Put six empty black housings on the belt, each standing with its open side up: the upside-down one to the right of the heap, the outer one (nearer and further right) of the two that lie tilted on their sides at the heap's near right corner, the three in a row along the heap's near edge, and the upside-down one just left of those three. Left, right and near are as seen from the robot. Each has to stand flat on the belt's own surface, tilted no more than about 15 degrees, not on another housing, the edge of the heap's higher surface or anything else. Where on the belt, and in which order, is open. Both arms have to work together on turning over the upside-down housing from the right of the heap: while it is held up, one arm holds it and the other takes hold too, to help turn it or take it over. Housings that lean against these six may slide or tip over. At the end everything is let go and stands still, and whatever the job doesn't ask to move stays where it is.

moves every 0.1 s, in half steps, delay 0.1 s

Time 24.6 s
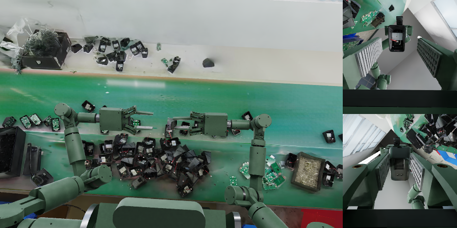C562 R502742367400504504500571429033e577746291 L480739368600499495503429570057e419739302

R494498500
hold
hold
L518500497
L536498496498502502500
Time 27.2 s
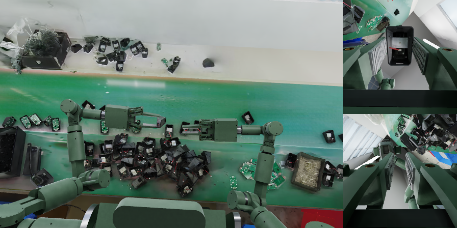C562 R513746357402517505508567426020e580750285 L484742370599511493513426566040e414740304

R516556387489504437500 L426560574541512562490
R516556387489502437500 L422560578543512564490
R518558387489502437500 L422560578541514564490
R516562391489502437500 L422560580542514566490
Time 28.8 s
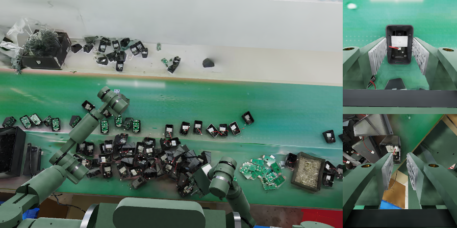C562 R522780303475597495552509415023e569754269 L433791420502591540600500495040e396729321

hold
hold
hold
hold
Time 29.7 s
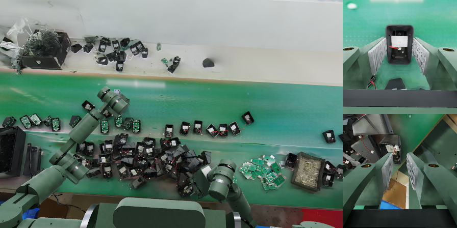C562 R521781302475597497551511415023e571755267 L433791420502591540600500495046e396729321

R490540495504502500500 L501458490500500500509
R494536496 L506444464498508500487
R496530496 L511436439496514500486
R496518498 L519444411494522500490
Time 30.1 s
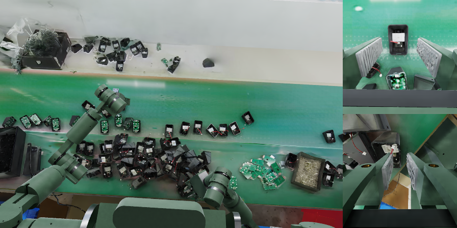C562 R519789301474597500550513414023e575757262 L434781414503592539600501491049e395729321

R500508500 L526454388492528500500
R500504500500498500478 L526468380492528500500
R500502500500498500478 L526478378492530500500
R500500500500500500488 L527488376492530500500
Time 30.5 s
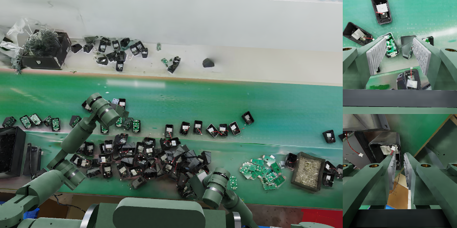C562 R519791301474597500550513414013e576758261 L438772392509594533596500474043e393734317

L527494374492528500500
R501482488 L527498372490528501500
R499466478 L527500374490530501500
R495446480492500502499 L527502374492530500500
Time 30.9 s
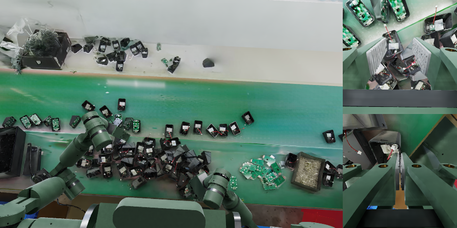C562 R519788300475597499550512414001e573757262 L444770361515596522587498450043e394742310

R497430482484500503499 L527502372492528500500e536530462
R496438492484500503499 L529506372490528501500e540530460
R494450500482500501499 L529510374490530501500
R496472500490500501499 L526524382490530501500
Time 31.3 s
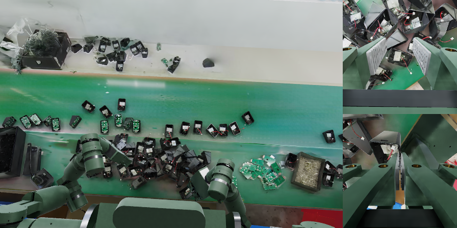C562 R519775296474596488550503413001e564752267 L450771332518598512573495432043e399748302

R496492502e519500521 L524536389490528501500
Re531504522 L514538421492520500500
R504502502 L508534456496512500500
L503518480498506500500
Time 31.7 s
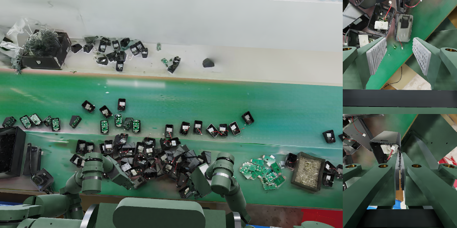C562 R518773296474595486550501413001e564750272 L455778312519598503560491421043e400754293

L500504494e505504490
Le508502494
hold
hold
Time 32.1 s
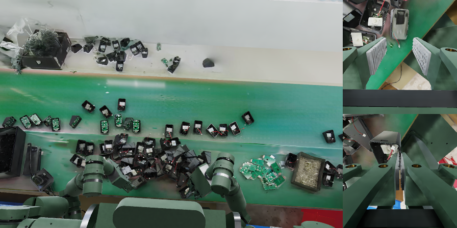C562 R518773296474595486550501414001e564750272 L455780310519598502559490420043e400755291

hold
hold
R505484512500506500499 L504518502502502500500
R509466526502510500499 L508536504506504500500
R515452557504518500499 L508544502
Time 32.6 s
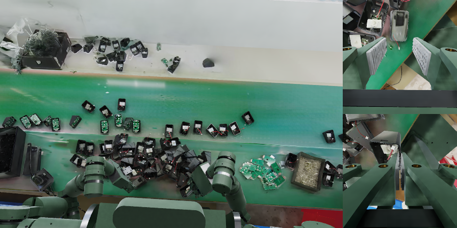C562 R519771298473596487547501412001e563749275 L456782311520598503558491419043e398756290

R524444583504528500499e514462579 L508550502502502502500e492520456
R531458602504530500499e541464586 L504542502e503520452
R538474618506530498499 L506534496
R540486620504530498499 L504520498
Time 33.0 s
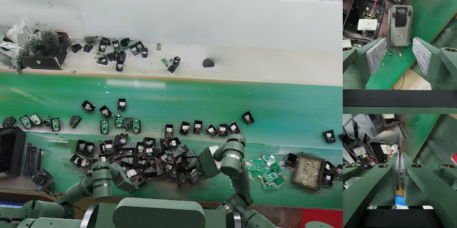C562 R525761318472596495528503404001e567742289 L458792312519598505557493418043e395759283

R540496620504530498499 L500508498e517508473
R542498618504530498499 L500502500500500500460e526510469
R542498618504528498499 L502502498498500498460
R542502620504528498499 L500500500500500500465
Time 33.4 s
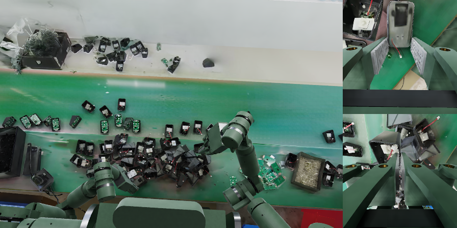C562 R534760344473596504505506400001e576735300 L458793311519598504557493418037e397760279

R542502618504530498499 L500500500500500500465e519504481
R542512616504530498499 L488486493500500500465e525504475
R542522616504530498499 L475470483
R540538610504532498499 L477444487
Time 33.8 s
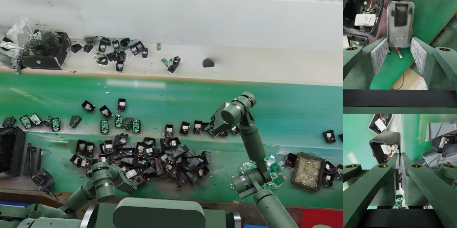C562 R541762368476596512485509402001e582729307 L456792311519598504557493418037e400761276

R538552604502532498499 L481422491
R535566596502530498499 L494426498e575478520
R535574592504528498499 L502438502e575474516
R528574567502522498499 L504468500
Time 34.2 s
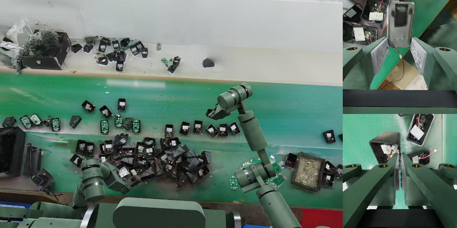C562 R550775395482596522459513410001e585724311 L452777308518598504557493418037e411757281

R518572545500516498499 L504494500
R509560522500508500499
R502546504
R500526498
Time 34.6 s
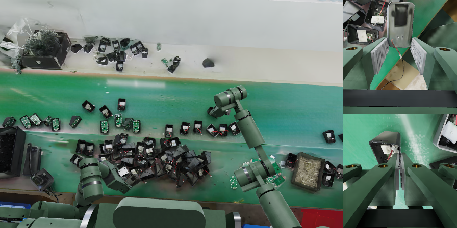C562 R553789404484596524450514414001e584723312 L452774309519598505557493418037e415756282

R502506498
hold
hold
hold
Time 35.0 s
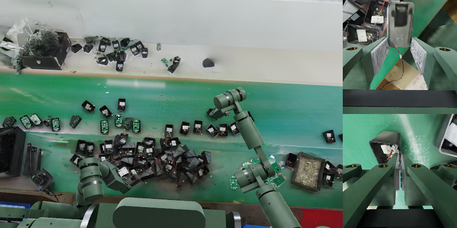C562 R554791403484596524450513414001e584724311 L452774308519598505557493418037e415756281

R500500500500500500524 L517492511495504490490
R500500500500500500524 L535482522491506478490
R502480498500500500519 L552472533488508469490
R502462496500500500505 L564466543486510461490
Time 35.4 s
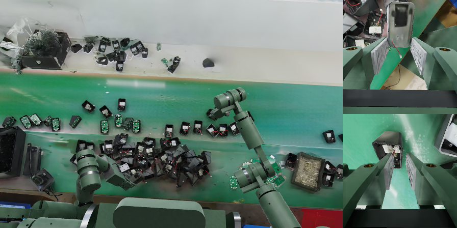C562 R554790403484596524450513414021e584724311 L458771312530595499552482416037e417754283

R497448484512492495537 L579458554481512451490
R492438470526484493537 L593452561477516443490e504474542
R481452453544474490526 L595448563477516443490e491474549
R473462441555466487508 L590448565477516443490
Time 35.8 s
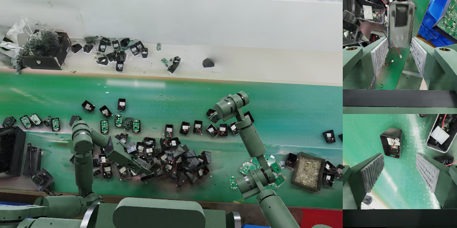C562 R553780400486593533456524413052e586730307 L475763322560578482533456416037e421750288

R470468433557464485500 L591446563477516443490
R472468433559464485500 L591446563477516443490
R472470431557464485500 L579454556479514449490e480456567
R472472431557464483500e570548342 L565460547484512459490e478450569
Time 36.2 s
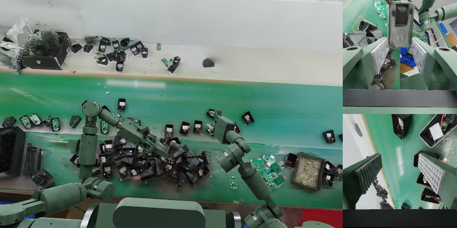C562 R547769388481571568485566427059e596753279 L496752336584539462496435424036e421742300

R474472431557464483500e578524340 L548472536488510471490
R474472429555466485500 L538476528491508476490
R474472429555466483500 L519486515495504488490
R474474429557464483500 L502494504
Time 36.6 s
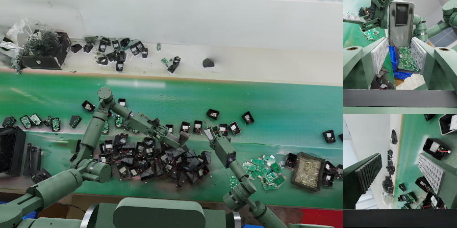C562 R539759372463532587513595471059e613759241 L508745344587512452472431433036e417730313

R474474431557464483500
R476476433555466483500
R477474435555466485500
R479470437555468485500
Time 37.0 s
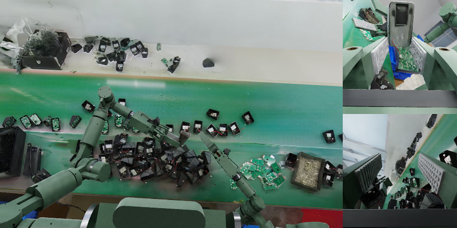C562 R532751358442501582526595517059e615755218 L508744345587512452472431433036e417729314

R481472449549472487500
R484476459542476490500e520506531
R486478465534480490500e526504533
R486482469530482492500
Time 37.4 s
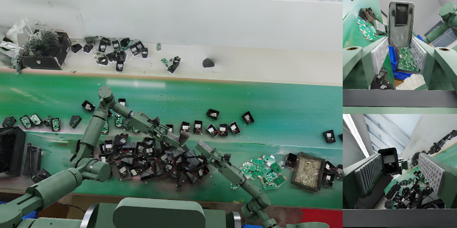C562 R527744345424479562526577558059e612756219 L508744345587512452472431433036e417729314

R493490484516490495500
hold
hold
hold
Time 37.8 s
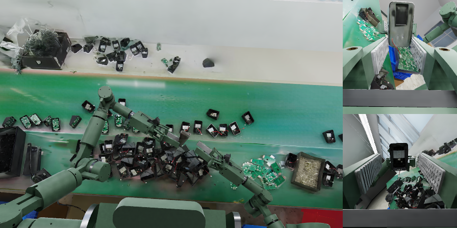C562 R526742341418475552523568569059e615757223 L508744345587512452472431433036e417729314

hold
R486494509502504502500
R473486517504508504500
R465482522504506502500
R461482526504504502500
R467486524
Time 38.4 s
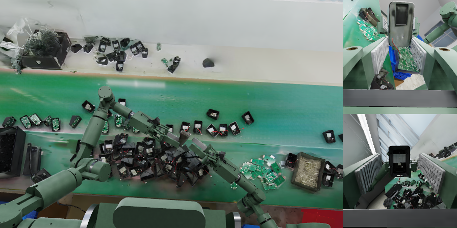C562 R520739345421472555525567570059e608759224 L508744345587512452472431433036e417729314

R473490519
R484494509
R494496502
R498498502500500500460
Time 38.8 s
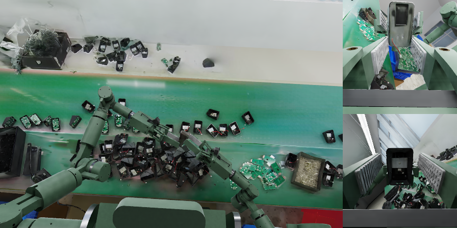C562 R515737349422472555525566570059e605760228 L508744345587512452472431433036e417729314

R498500500500500500460
R500500500498500500460
R500500500500500500461
R500500500500500500461
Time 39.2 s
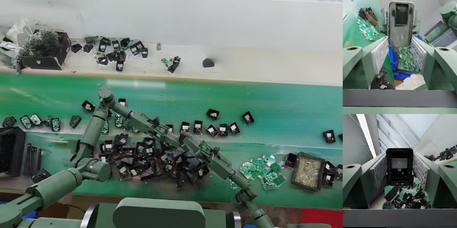C562 R515737349422472555525567570040e605760228 L508744345587512452472431433036e417729314

R500500500500500500461
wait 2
L500500500500500500514
L498500502500500500508
L481498511500500500507
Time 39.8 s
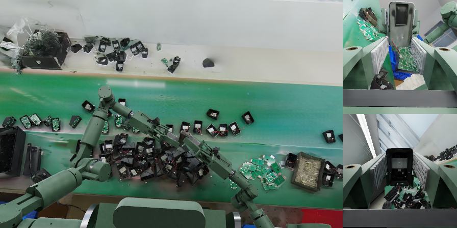C562 R515737349422472555525567570040e604760228 L508744345587512452472431433036e417729314

L463496520
R517506489 L445496527500498502540
R535512476 L431494530498496504540
R562528491497498482490 L407502521495486516533
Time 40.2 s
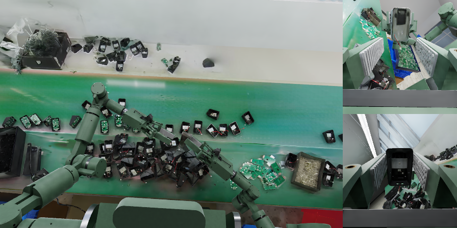C562 R517738347422471555525567570040e608759227 L499743349587512453473431433061e411729316

R585540510496494466490 L388512510491478528514
R598546527498488456490 L380520502490474533500
R604552543495486446490 L376518503490474535500
R609552548497488442490e653402590 L376520503490474535500
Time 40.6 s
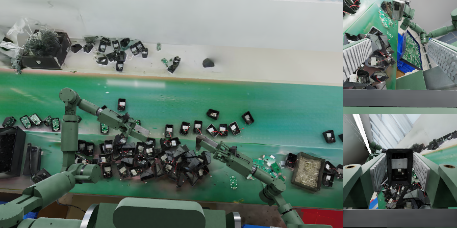C562 R533746349415491551535562570040e628753232 L477745351590526464496424435083e405738310

R611552548497488442490e625392590 L376518503490474535500
R615554548495486442490 L374516503490474535500
R615550550497486442490 L374516505492474534500
R615548554497488442490 L374516505492474534500
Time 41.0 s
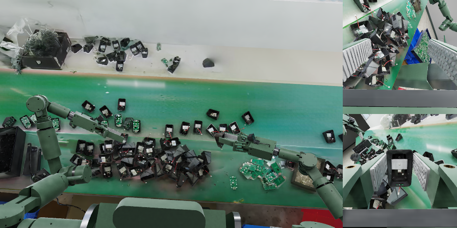C562 R557758358414532541551545573040e655732251 L449749351585548478530423444083e395742308

R615546552497488442490 L374514503490472535500
R613544554497488444490 L386512504492476530500
R611544554497488444490 L400510503493480526500
R609544550497488446490 L422508502493484520500e442492497
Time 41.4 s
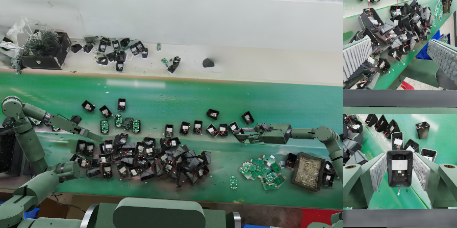C562 R585772370437572529559519578040e659716272 L419753351571569491561432460083e382740309

R607542550497488448490 L440506503495488516500e444494493
R582548540498488456490 L466506500497494510500
R560554531498492468490 L492500500
R531552516497496484490
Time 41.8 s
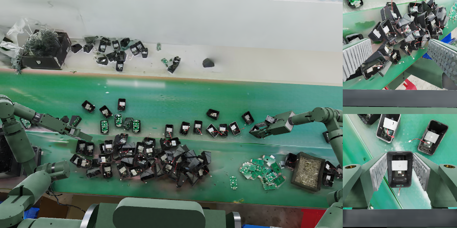C562 R605782378463590523556502583040e655709286 L409754352565576493570437466083e374738309

R506544504 Le478502491
R502526500e492524496 Le479504489
R500506498e494516496 L498502498
R498500498500500500521
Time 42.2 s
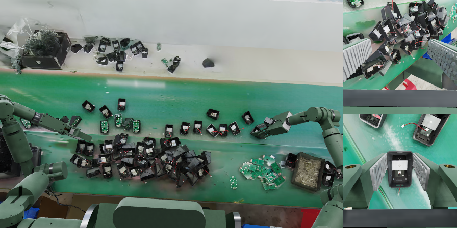C562 R609791381469592522554499584040e652711289 L409754352564576493571437467083e371738308

R500500498500500500521
R504482498500500500520
R508462496500500500509 Le479502491
R507438486500500504527e513496487 Le477502489
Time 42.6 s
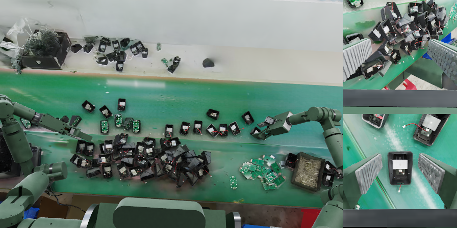C562 R609788380469593521554499584059e652711288 L409754352565576493570437467083e371738308

R505422474500500506526e519498477
R500414458503502512519
R497408446503502518506
R502434458501500514500
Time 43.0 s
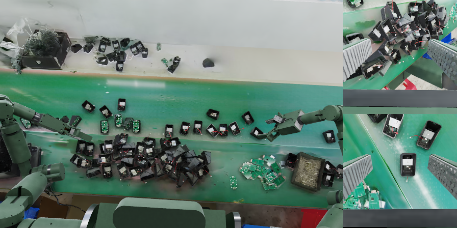C562 R609773374464590522554501584084e656709283 L409754352565576493570437467083e369738307

R503458472501500510500
R499480486e501510490
R500496498e496512500 Le488502493
Le490502493
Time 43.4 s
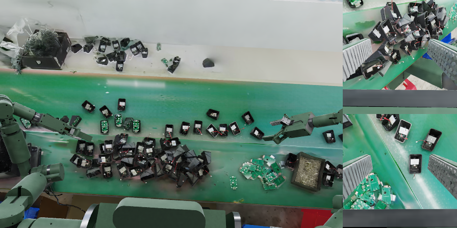C562 R609762367456587523554505584084e660709278 L409754352565576493570437467083e368738307

hold
hold
hold
hold
hold
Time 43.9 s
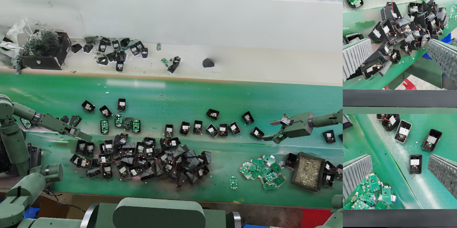C562 R609762367456587523554505584084e660709278 L409754352565576493570437467083e367738306

hold
hold
hold
hold
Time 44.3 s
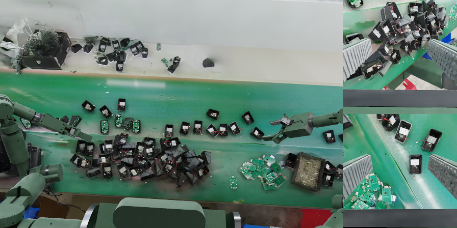C562 R609762367456587523554505584084e660709278 L409754352565576493570437467083e367738306

hold
hold
hold
hold
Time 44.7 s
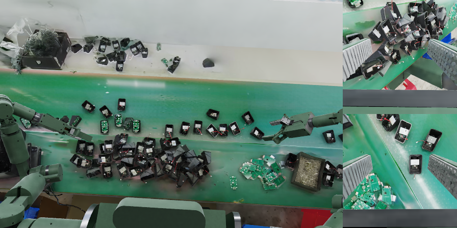C562 R609762367456587523554505584084e660709278 L409754352565576493570437467083e367738306

hold
hold
hold
hold
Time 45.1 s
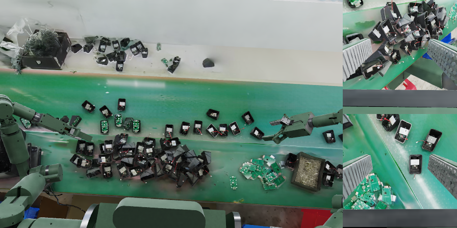C562 R609762367456587523554505584084e660709278 L409754352565576493570437467083e367738306

done
